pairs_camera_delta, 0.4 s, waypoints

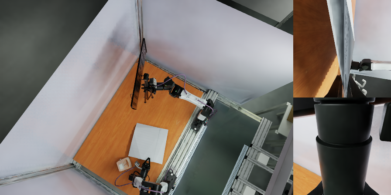R -24 -78 1370, -100 1 3, 0 -97 26, 17. L 15 507 1587, 33 -83 45, 8 -45 -89, 4. Camera 1734, 0 -25 -97

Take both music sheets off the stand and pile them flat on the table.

R: position x=+0 y=+0 z=+0 grip=-17 | L: position x=+12 y=+3 z=+6 rotation rx=-0.1 ry=+1.3 rz=+0.6 grip=-4
